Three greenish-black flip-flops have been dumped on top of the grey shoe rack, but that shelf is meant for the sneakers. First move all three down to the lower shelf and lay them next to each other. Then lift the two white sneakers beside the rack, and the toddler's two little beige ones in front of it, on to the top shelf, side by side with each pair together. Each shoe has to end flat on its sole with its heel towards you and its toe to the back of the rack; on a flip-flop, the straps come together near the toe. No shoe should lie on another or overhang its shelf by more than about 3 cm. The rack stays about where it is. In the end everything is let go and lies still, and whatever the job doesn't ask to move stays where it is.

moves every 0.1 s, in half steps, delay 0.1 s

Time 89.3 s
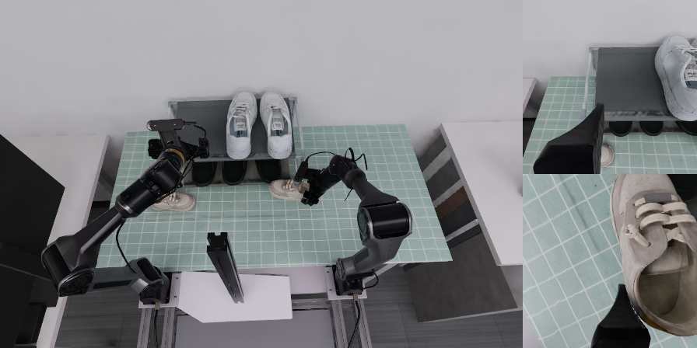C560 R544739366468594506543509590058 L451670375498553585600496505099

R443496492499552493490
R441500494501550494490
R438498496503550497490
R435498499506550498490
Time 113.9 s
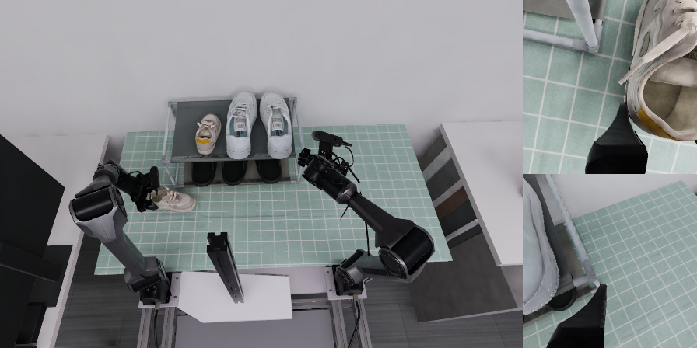C560 R554702378523576561593502462095 L409752366536593503527493404057

L496486498
L496486498
L496488498
L497492500
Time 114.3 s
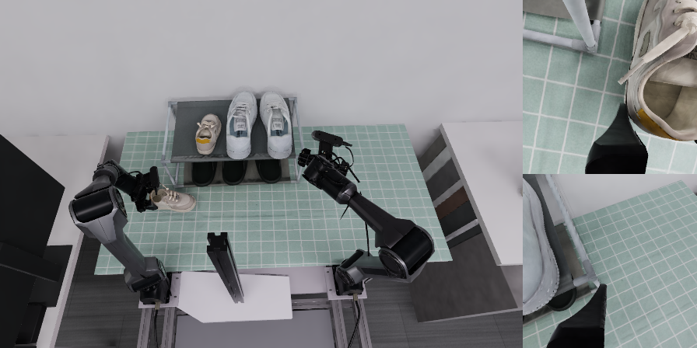C560 R554702378523576561593502462095 L409751365536593503527492404057

L497494503
L498496504
L498498504
hold
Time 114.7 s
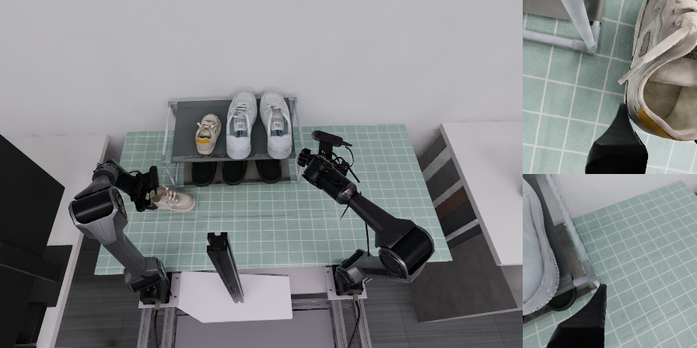C560 R554702378523576561593502462095 L409750365535593503527492404057

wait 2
L509464485504484499490
L519430472509470498490
L534406462510458497490
L546402461509452492490
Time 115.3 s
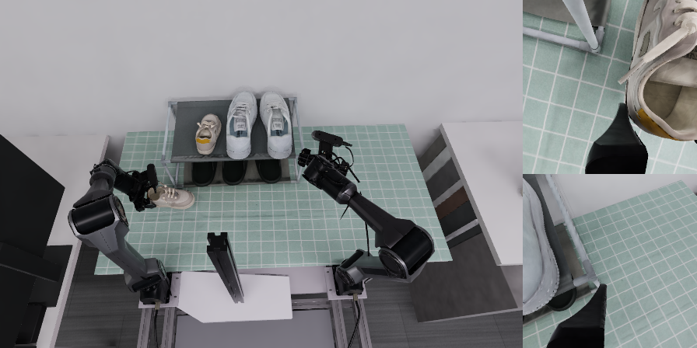C560 R554702378523576561593502462095 L410742364533594510535497406057

L551404464511450491490
L553408467512450490490
L554412472512452490490
L554414475513452487490
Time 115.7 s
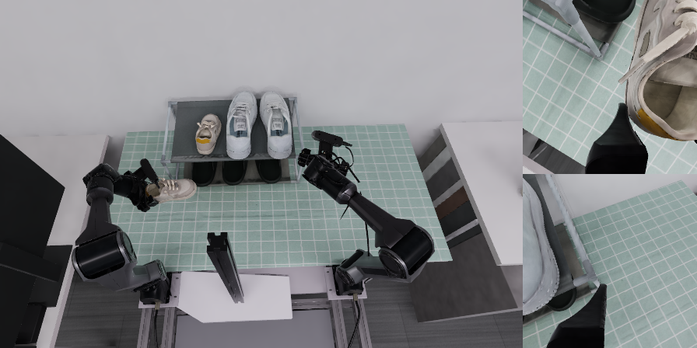C560 R554702378523576561593502462095 L416724358529592526559504420057

L544422485513452487490
L535428495511452488490
L520436515508452491490
L508440535508450491490
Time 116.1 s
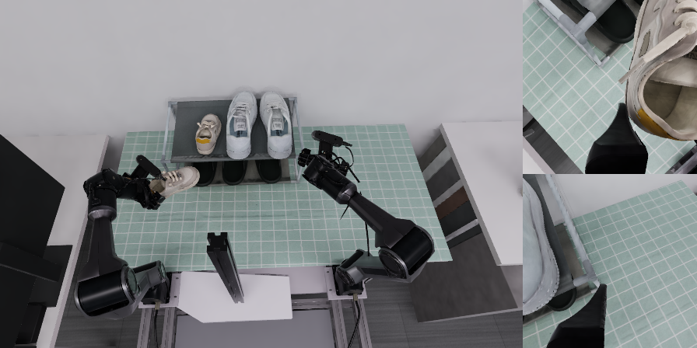C560 R554702378523576561593502462095 L423711355526588539578504438057

L501450553505450491490
L500456564505450491490
L503468577504450489490
L506474587504448489490
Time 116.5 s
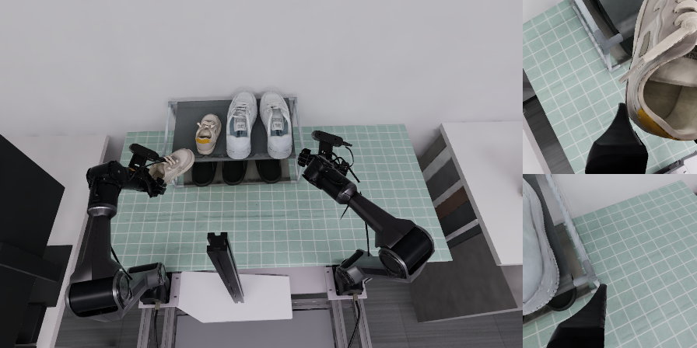C560 R554702378523576561593502462095 L424703361518587545592501461057

L514482594504448489490
L522484598504450489490
L530490599504450489490
L536494599506450488490
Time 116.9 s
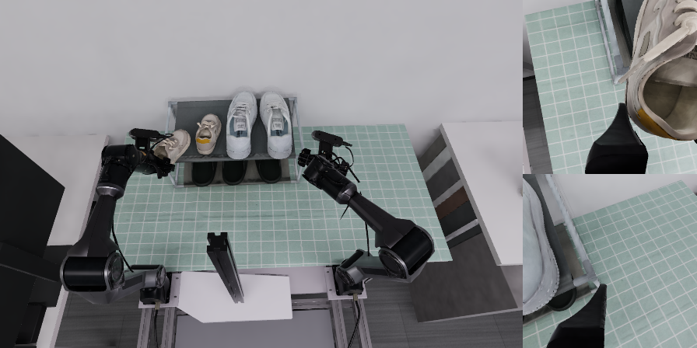C560 R554702378523576561593502462095 L427701373510588547599495489057

L528496573507466492490
L528504567507470492490
L531508565505470493490
L532510562505472493490
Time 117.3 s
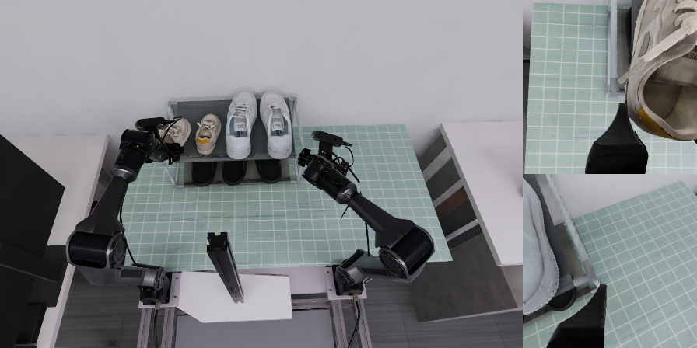C560 R554702378523576561593502462095 L431701382504588547599491509057

L527516553506478495490
L521520542506484498490
L518520539506488498490
L517516537506492498490
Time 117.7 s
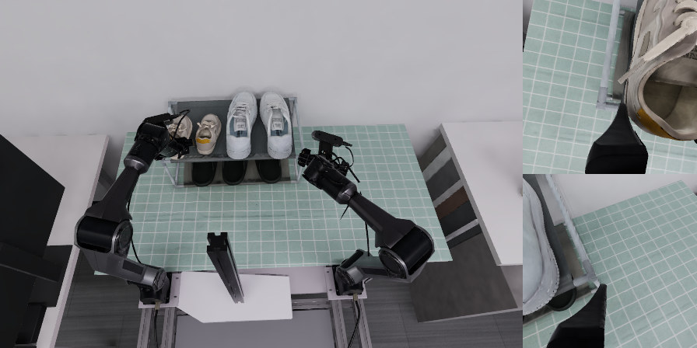C560 R554702378523576561593502462095 L435705388498589546596489525057

L515512534509494498490
L514506530509498498490
L510506528508500501490
L507512525508502501490
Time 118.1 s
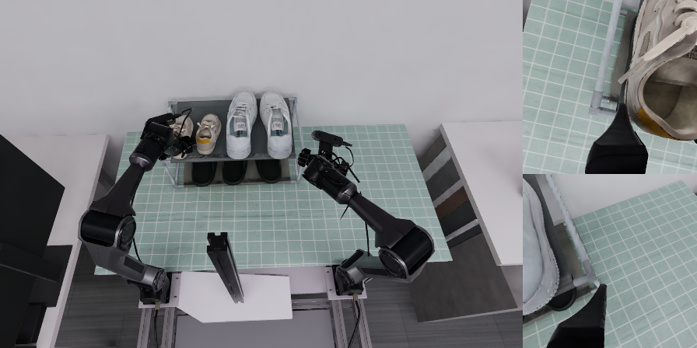C560 R554702378523576561593502462095 L437707390497589545595488529057

L507514525508502501490
L509516524507504499490
L506514521506504501490
L505510516
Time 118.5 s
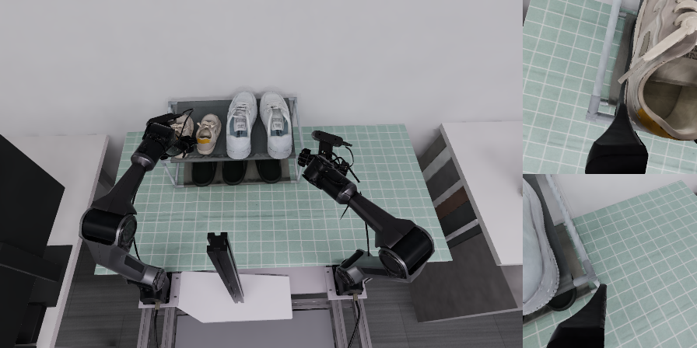C560 R554702378523576561593502462095 L437709392497588547595488530057

L505508516
L504506515
L504506515
L504506515
L504506512
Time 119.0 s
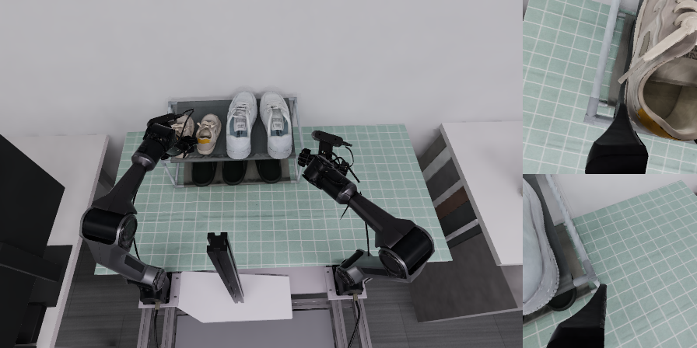C560 R554702378523576561593502462095 L437709393497588547595488529057

L503506507
L503506503
L501504502
L503504500
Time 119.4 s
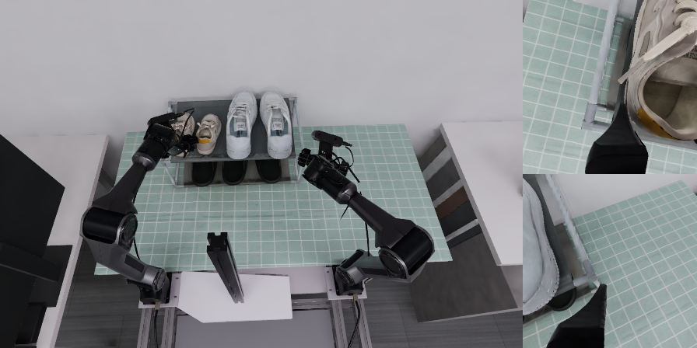C560 R554702378523576561593502462095 L437709394497587549595487528057

L502504499
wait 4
L502502499499500498514
L502502499499500498513
L500502500500500500511
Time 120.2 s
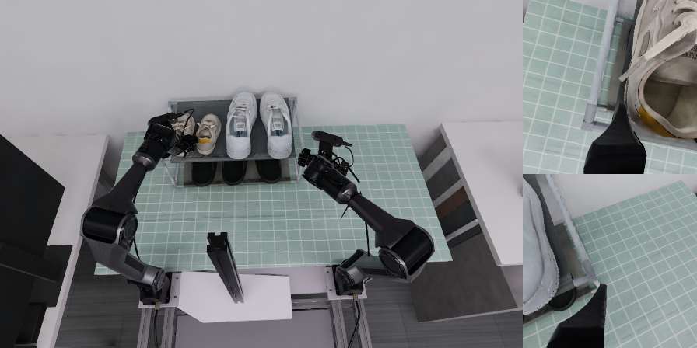C560 R554702378523576561593502462095 L437709394497587549595487528058

hold
L500496497
L500494497
L499492483
L498488466
